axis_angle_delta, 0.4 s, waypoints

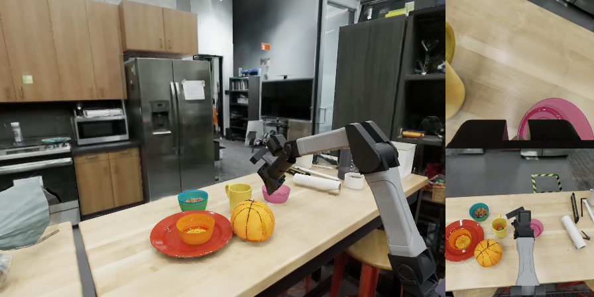R 513 -47 49, 66 2 -75, 29 -93 23, 1. Camera -127 638 458, 79 -57 -23, -59 -81 -2

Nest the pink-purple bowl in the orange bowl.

position: -0.8 1.4 7.1; rotation: 0.00 0.06 1.00 5.1; gripper: 0.0
